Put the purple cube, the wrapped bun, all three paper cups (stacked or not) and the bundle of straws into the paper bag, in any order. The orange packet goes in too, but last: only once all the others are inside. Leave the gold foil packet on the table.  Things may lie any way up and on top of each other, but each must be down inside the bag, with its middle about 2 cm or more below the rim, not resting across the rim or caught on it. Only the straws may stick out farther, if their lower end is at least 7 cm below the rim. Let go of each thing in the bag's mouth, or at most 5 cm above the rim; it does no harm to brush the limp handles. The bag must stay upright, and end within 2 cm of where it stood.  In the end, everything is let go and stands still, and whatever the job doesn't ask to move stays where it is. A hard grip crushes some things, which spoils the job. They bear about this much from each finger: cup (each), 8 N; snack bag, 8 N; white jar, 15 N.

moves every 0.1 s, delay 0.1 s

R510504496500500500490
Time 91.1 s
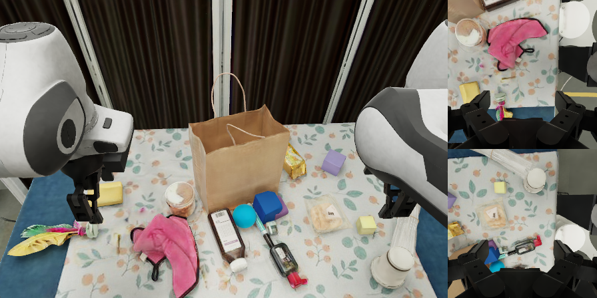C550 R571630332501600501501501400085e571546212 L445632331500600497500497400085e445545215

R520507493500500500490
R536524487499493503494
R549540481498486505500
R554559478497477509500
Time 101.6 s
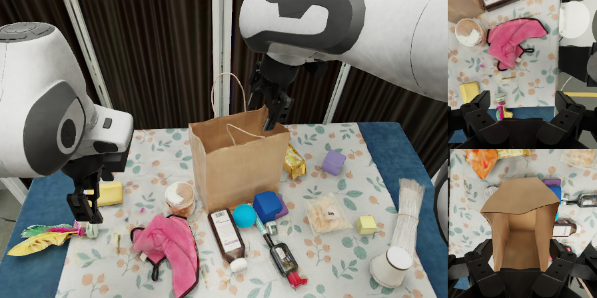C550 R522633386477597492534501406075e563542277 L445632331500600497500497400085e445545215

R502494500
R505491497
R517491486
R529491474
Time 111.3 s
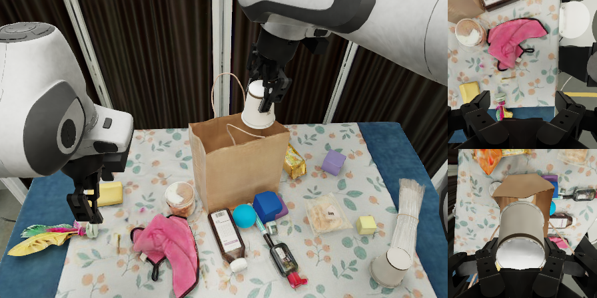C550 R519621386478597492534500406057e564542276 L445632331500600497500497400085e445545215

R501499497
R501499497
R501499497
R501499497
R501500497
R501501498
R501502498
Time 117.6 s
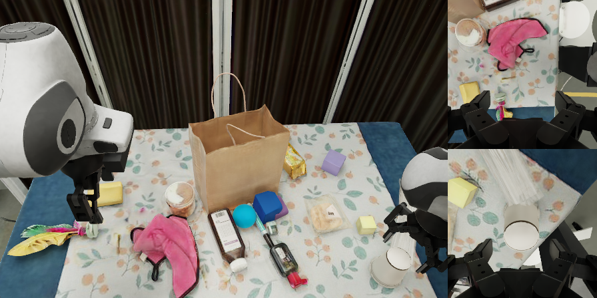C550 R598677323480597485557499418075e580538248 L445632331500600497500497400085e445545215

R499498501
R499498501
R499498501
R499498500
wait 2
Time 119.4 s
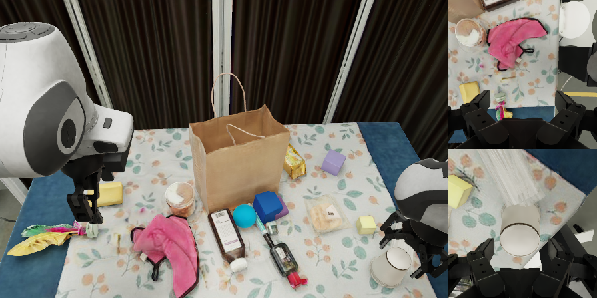C550 R597683321481597487557500418066e580538252 L445632331500600497500497400085e445545215

R502521504499501501494
R502520504
R503519504
R503518504
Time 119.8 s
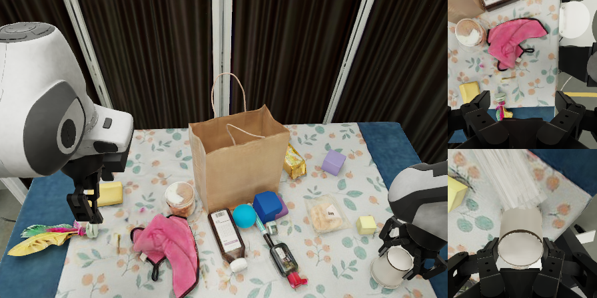C550 R597687321480597486557500418055e580538257 L445632331500600497500497400085e445545215

R503517504
R503514504
R503513504
R503506504
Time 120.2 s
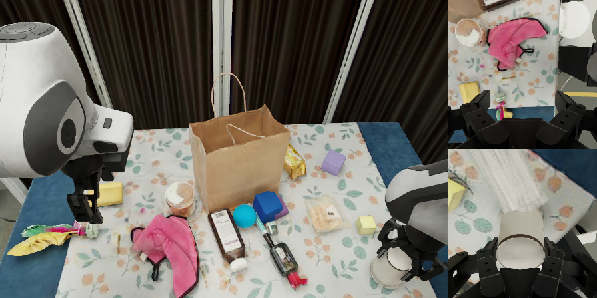C550 R597689321480597487557501418055e580538260 L445632331500600497500497400085e445545215

R503500504
R503485504
R503471504
R502451504
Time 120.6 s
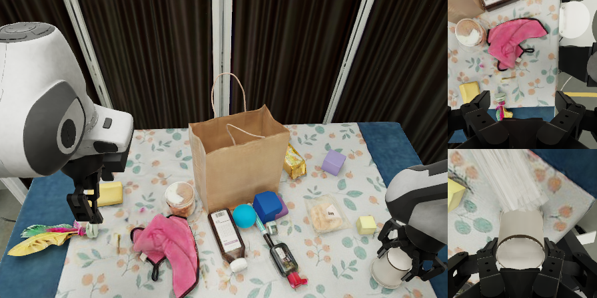C550 R597688321480597486558500418055e580538258 L445632331500600497500497400085e445545215

R502436504
R493424512501503500500
R483418519501504500500
R468418530501505499500
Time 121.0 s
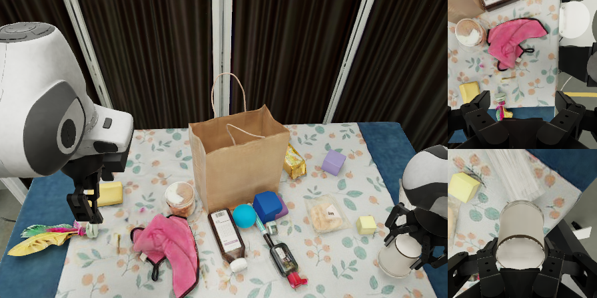C550 R596672323479597486558500418055e580538244 L445632331500600497500497400085e445545215

R458421538500506499500
R448428545499508499500
R441433550498509500500
R437439555498510501500
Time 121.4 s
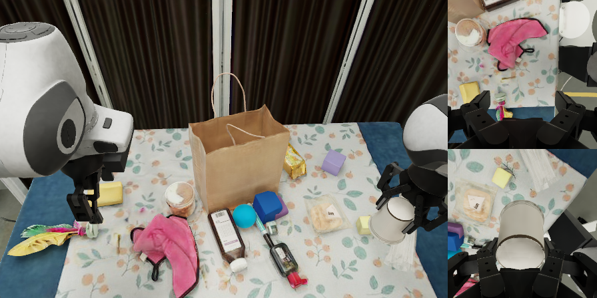C550 R584649333481598489554502416055e578540232 L445632331500600497500497400085e445545215

R435443557497510502500
R433449560496510502500
R432454563496510502500
R429461567495510502500
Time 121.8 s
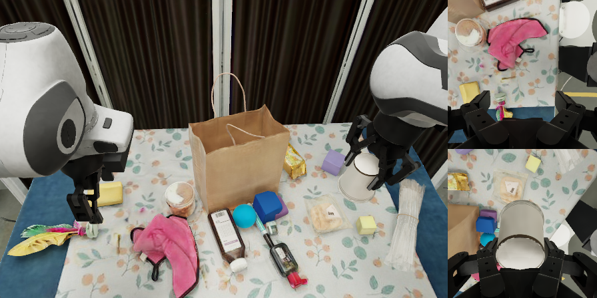C550 R566631347480598493546504411055e577539235 L445632331500600497500497400085e445545215

R427466570495510502500
R424475572494509502500
R421481574494507502500
R424493571494505502500
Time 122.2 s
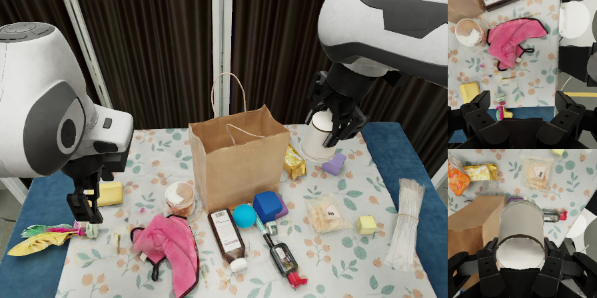C550 R546619364480598496538504407055e573538248 L445632331500600497500497400085e445545215

R427502568494504503500
R440510556494503503500
R452514545495502503500
R468512531495501503500
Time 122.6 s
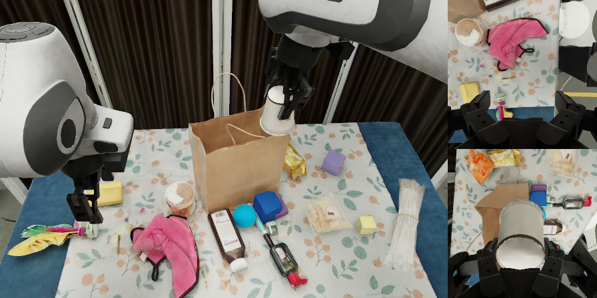C550 R527618379480598496535503406055e567539265 L445632331500600497500497400085e445545215

R478507520496501503500
R484503512496501504500
R486500507497501504500
R487500504497501504500
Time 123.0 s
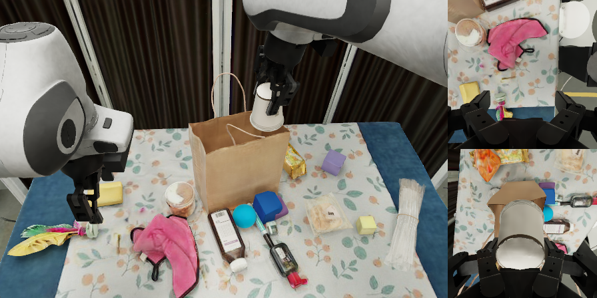C550 R523620384480598495534502406055e565541272 L445632331500600497500497400085e445545215

R487501503497501503500
R489502504497501503500
R492503504
R496503503
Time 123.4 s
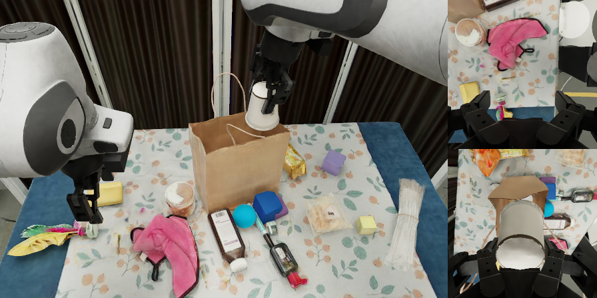C550 R521620384478597493534501406055e565541273 L445632331500600497500497400085e445545215

R500502502
hold
R501498499
R500497498
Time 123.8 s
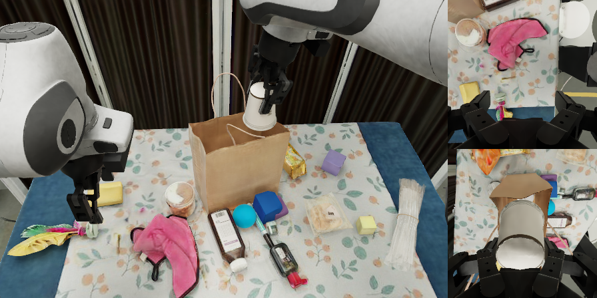C550 R520621386477597492533500406055e564542275 L445632331500600497500497400085e445545215

R500498498
R500499498
R501499498
R501499498
R501499498
R501499498
R501499498
R501500498
R501500498
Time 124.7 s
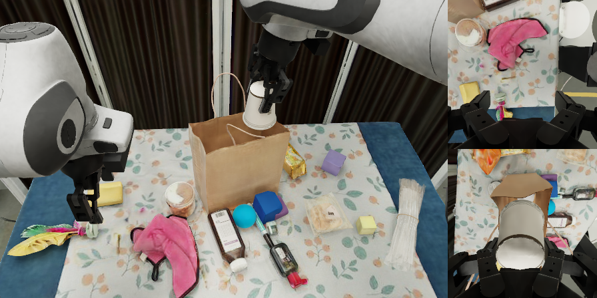C550 R520620386477597492533500406055e564542275 L445632331500600497500497400085e445545215

R501501498
R501501498
R501501498
R501502498
R500509499
R499517500
R499523501
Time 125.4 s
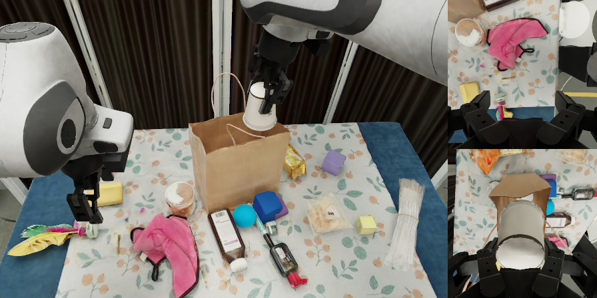C550 R520621385477597491533499406055e564542275 L445632331500600497500497400085e445545215

R498527503
R498528505
R497529506
R496522506502498500520
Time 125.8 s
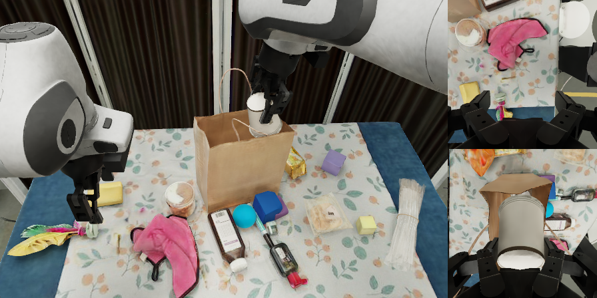C550 R521627384478597491532499405055e564542275 L445632331500600497500497400085e445545215

R496516507502498500520
R496509508502498501516
R496505509502498501507
R496504509
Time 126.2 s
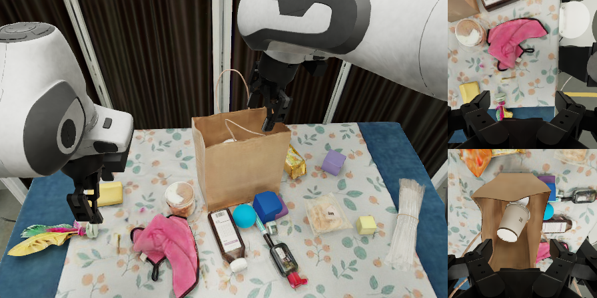C550 R521631383478597491532498405075e564542275 L445632331500600497500497400085e445545215

R496504509
R496504508
R497504506
R497502505
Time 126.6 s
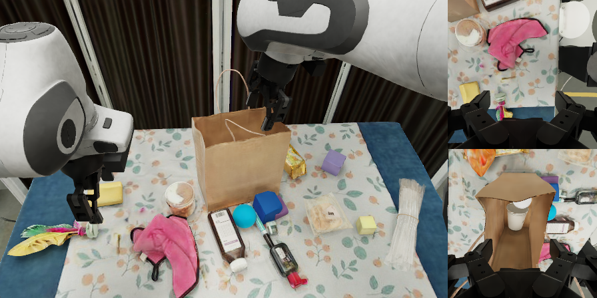C550 R520632384477597492533500406075e564542276 L445632331500600497500497400085e445545215

R498500504
R499498503
R499497502
R499498501
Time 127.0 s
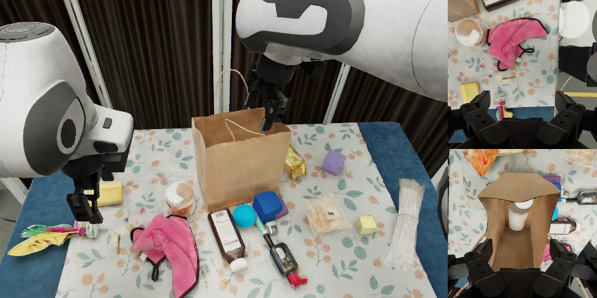C550 R520632385477597492534500406075e564542277 L445632331500600497500497400085e445545215

R503493499500500500510
R506488497499500500510
R521486489499502499506
R537484479498504499500
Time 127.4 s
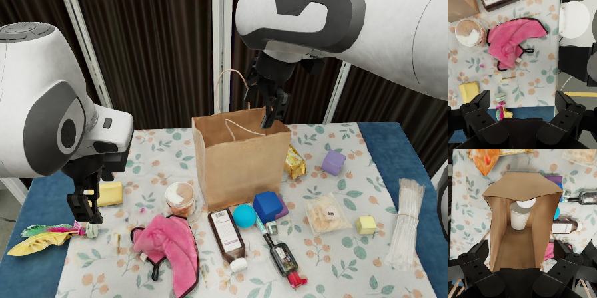C550 R520631386477597493534501406085e564542276 L445632331500600497500497400085e445545215

R556497468497516497500
R569511459497528495500
R568526454496539493500
R561536454496545491500
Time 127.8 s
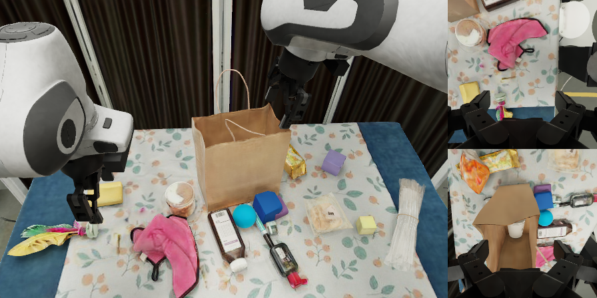C550 R533630383477597494518498402085e567541272 L445632331500600497500497400085e445545215

R552542456496548490500
R546544459496550490500
R544546462497550490500
R543546464497550489500
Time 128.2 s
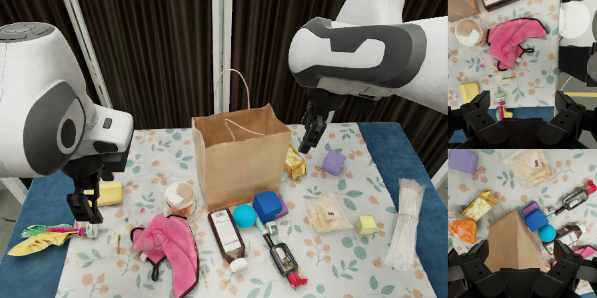C550 R548643376482598498470493405085e570539265 L445632331500600497500497400085e445545215

R542548466497550489500
R539548467497551490500
R537554469497550490500
R536561471496550490500
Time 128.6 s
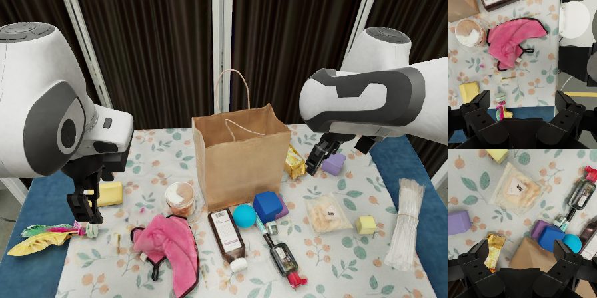C550 R560657369491600501427494432085e570539265 L445632331500600497500497400085e445545215

R529569476497539492500
R523575481498528493500
R514566487499515495500
R508555491499508497500
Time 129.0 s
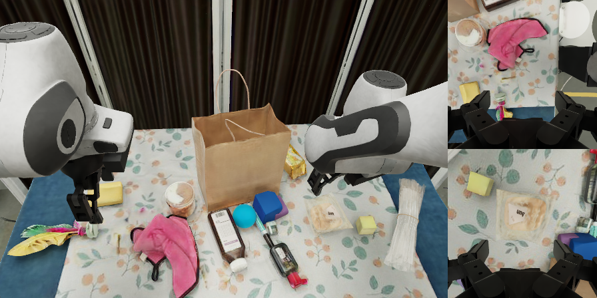C550 R568676364498600500406498465085e571540271 L445632331500600497500497400085e445545215

R504534494499504498500
R503517496
R502505497
R502499498
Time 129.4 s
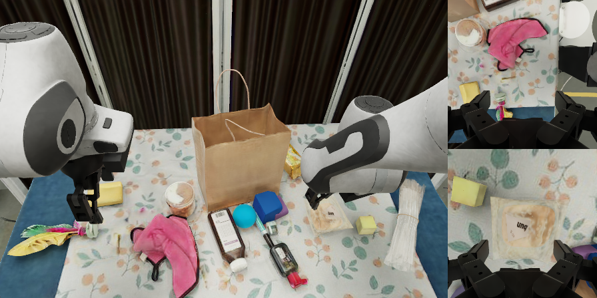C550 R569687362499600499405498469085e570543281 L445632331500600497500497400085e445545215

R502498499
R502498498
R502498497
R501499497
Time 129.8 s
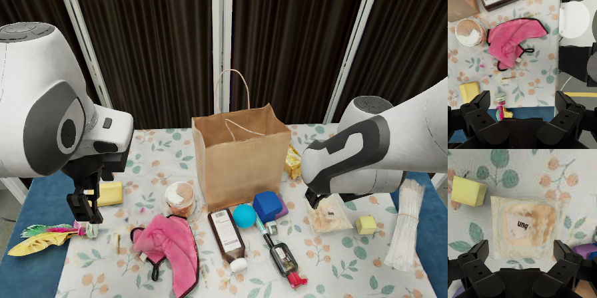C550 R569687363499600499405499470085e570544281 L445632331500600497500497400085e445545215

R501499497
R500499497
R500499497
R500499497
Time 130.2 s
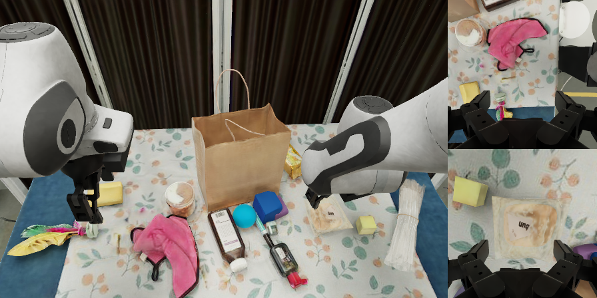C550 R570687363500600499405500470085e570543281 L445632331500600497500497400085e445545215

R500499497
R500499497
hold
hold
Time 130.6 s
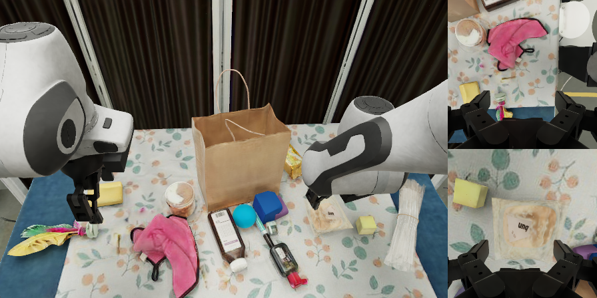C550 R570687362500600499405500470085e570543280 L445632331500600497500497400085e445545215

hold
hold
hold
R500509502
R500518502500502500500
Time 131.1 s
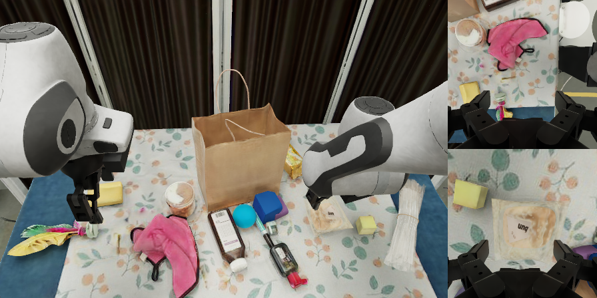C550 R570687362500600500405500470085e570543280 L445632331500600497500497400085e445545215

R500525502
R500530502
R500533503
R500533504
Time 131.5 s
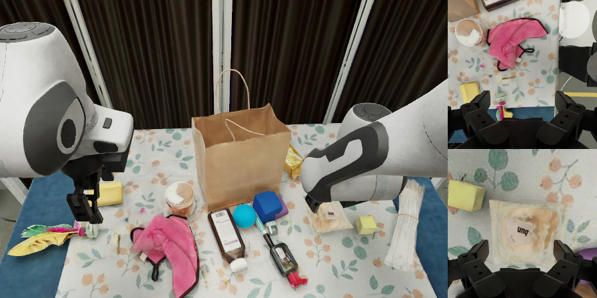C550 R570691361500600500404500471085e570544283 L445632331500600497500497400085e445545215

R500532504
R500531505
R500524506
R499517507
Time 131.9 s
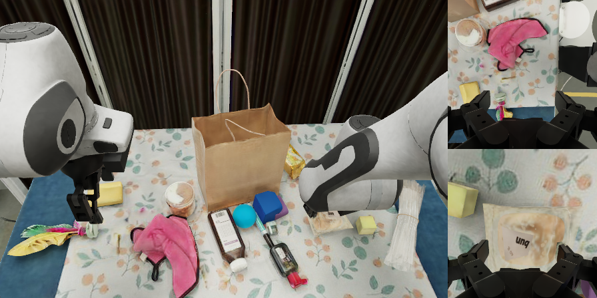C550 R570698360500600500404500471085e570547288 L445632331500600497500497400085e445545215

R499511508
R499508509
R499507509
R499507509
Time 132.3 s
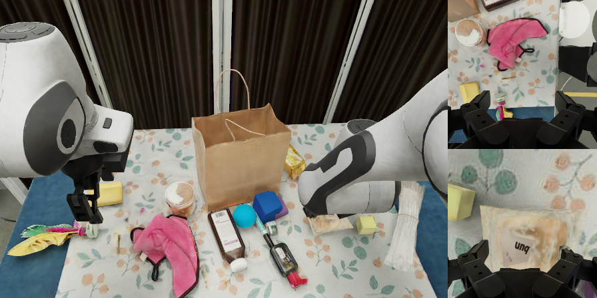C550 R570700360500600500404500471085e570548290 L445632331500600497500497400085e445545215

R499507507
R499506505
R499504502
R499502501
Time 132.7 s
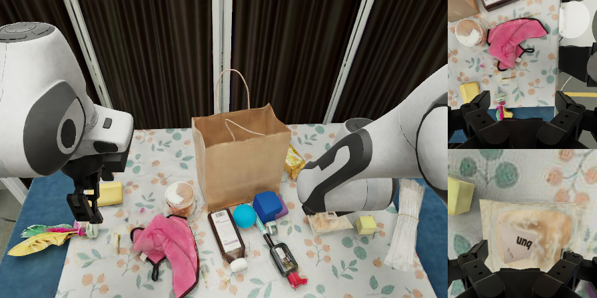C550 R570701362500600500404500471085e570549292 L445632331500600497500497400085e445545215

hold
R499498499
R500497498
R500498498
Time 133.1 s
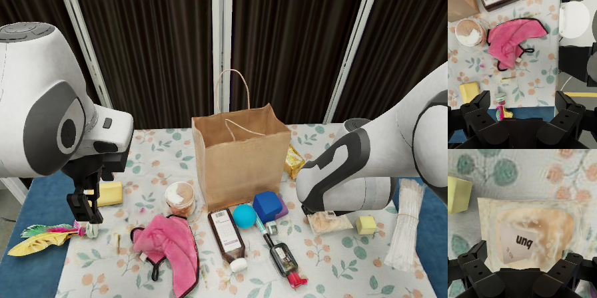C550 R570702363500600499404500472085e570550293 L445632331500600497500497400085e445545215

R500498498
R500498498
R500498498
R500498498
R500498498
R500498498
R500498498
R500498498
R500498498
R500498498
R500498498
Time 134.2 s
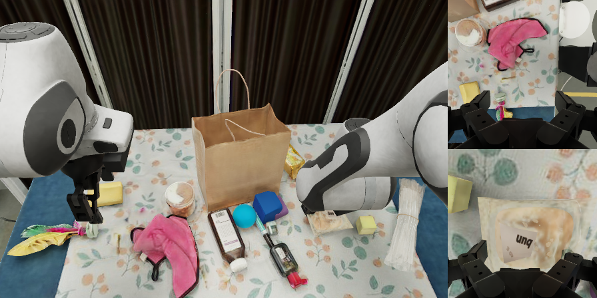C550 R570702363500600500404500472085e570550293 L445632331500600497500497400085e445545215

R500499498
hold
hold
hold
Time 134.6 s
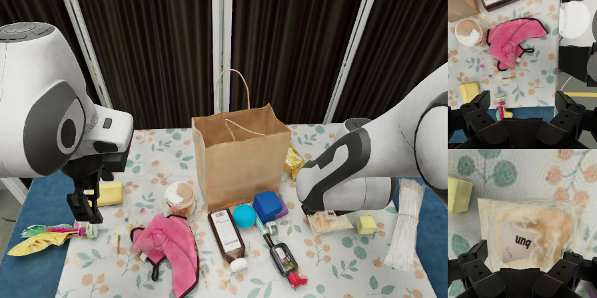C550 R569702362500600500404500472085e570550292 L445632331500600497500497400085e445545215

hold
hold
R501500500500500500485
R501500500500500500485
R501500500500500500490
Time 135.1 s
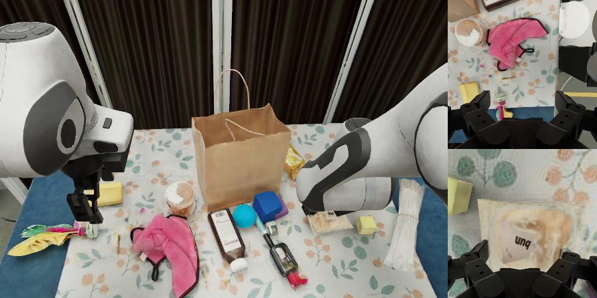C550 R569701362500600499404500472076e570549292 L445632331500600497500497400085e445545215

hold
hold
hold
hold
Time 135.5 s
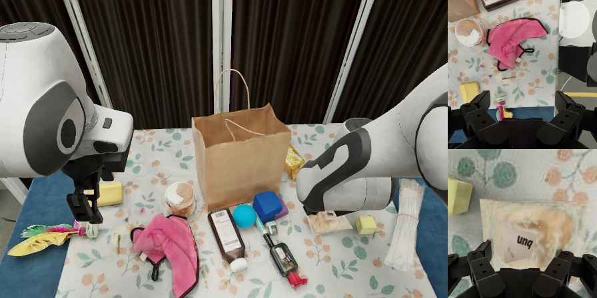C550 R570701362500600499404500471070e570549292 L445632331500600497500497400085e445545215

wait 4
R500497501
R500493501
R500477501
R500461501
R500435501
R499414501501499499500
R497400500501491499500
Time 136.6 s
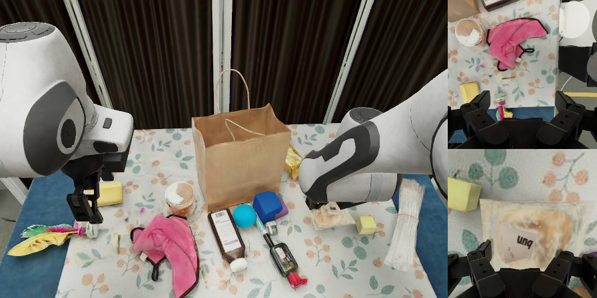C550 R570692363499600498404499472070e570546284 L445632331500600497500497400085e445545215

R495394500502484499500
R490397500502472499500
R487403501501463498500
R479412503501457498500
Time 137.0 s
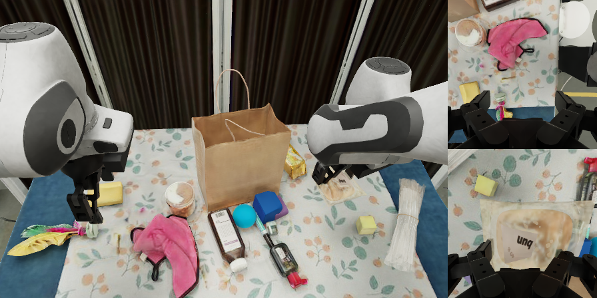C550 R567663363498600499411498455070e571539263 L445632331500600497500497400085e445545215

R473420506501454498500
R463431510501453497500
R454439514500452497500
R443452518500452497500
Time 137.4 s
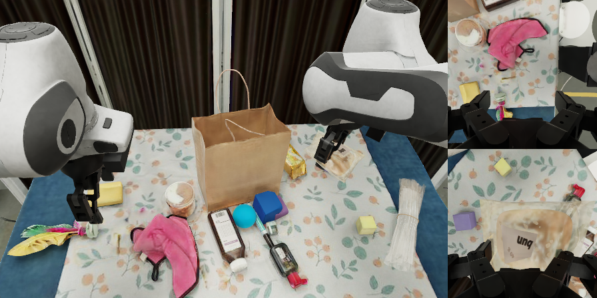C550 R557638364497600501442499419070e571537251 L445632331500600497500497400085e445545215

R436463521500452497500
R430477524500452497500
R426489527499453497500
R421501530498457497500
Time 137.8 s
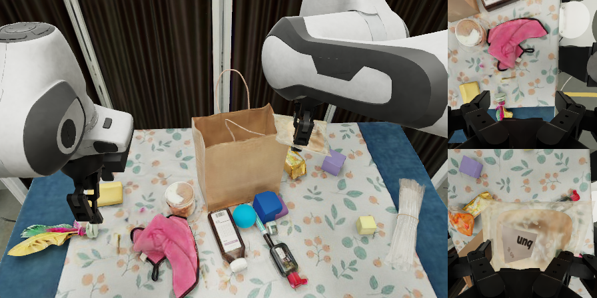C550 R536626366498600502489502401070e569537252 L445632331500600497500497400085e445545215

R416510532498460497500
R420515533498471497500
R425518532498480497500
R442516530499490497500
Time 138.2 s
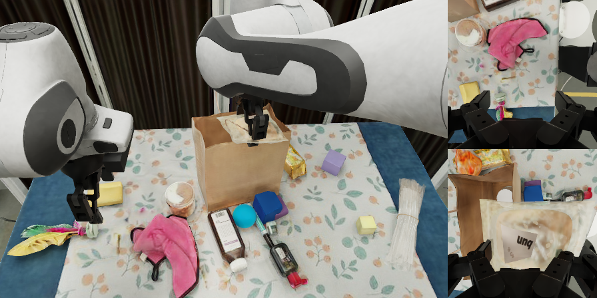C550 R511628370498600501527501404070e564539264 L445632331500600497500497400085e445545215

R457514528500495497500
R477508524500499497500
R491503519501501497500
R499499515501502497500
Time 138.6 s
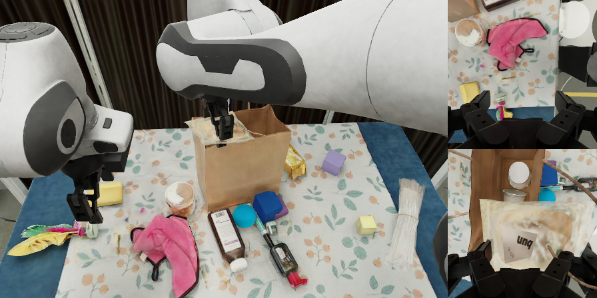C550 R496632374497600499535500406070e558542273 L445632331500600497500497400085e445545215

R502498511502502496500
R502498510501502496500
R503499509501502496500
R501500508501502497500
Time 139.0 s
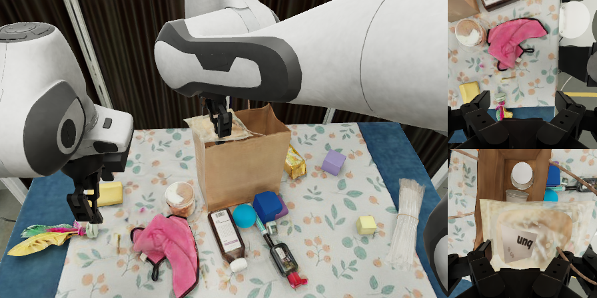C550 R496632375498600499535500406070e557542275 L445632331500600497500497400085e445545215

R500501506
R499502503
hold
hold
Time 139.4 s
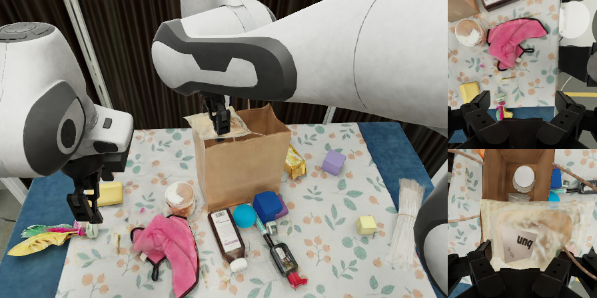C550 R496632377500600500534500406070e557543276 L445632331500600497500497400085e445545215

hold
R501498499
R501499499
hold
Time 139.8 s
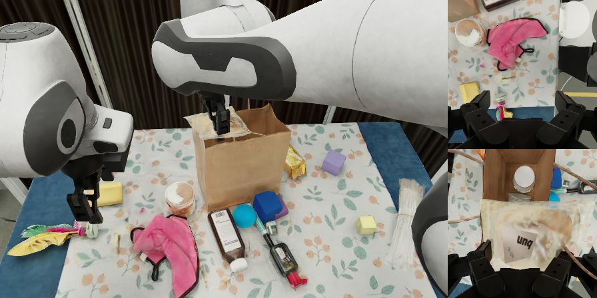C550 R496632377500600500533500406070e557543277 L445632331500600497500497400085e445545215

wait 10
R500501503500504500500
R500502508500507500500
R500503512500509500500
R499504515500509500500
R498511514500507500500
R497518513500505500500
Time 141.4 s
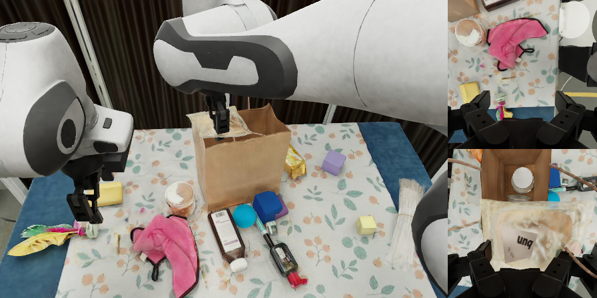C550 R497632378500600500527500404070e557543277 L445632331500600497500497400085e445545215

R496517511500503500515
R496513511501502500515
R496509511501502500511
R496505510
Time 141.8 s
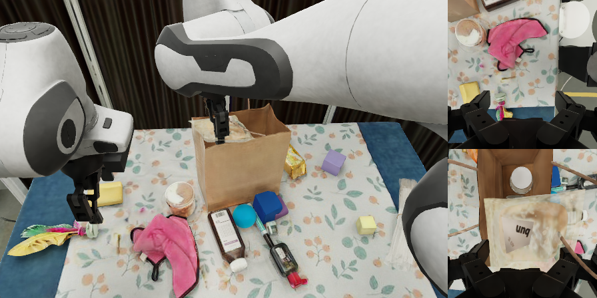C550 R497635379501600499525499403084e556544279 L445632331500600497500497400085e445545215

R496504510
R496504510
R496504509
R497504507
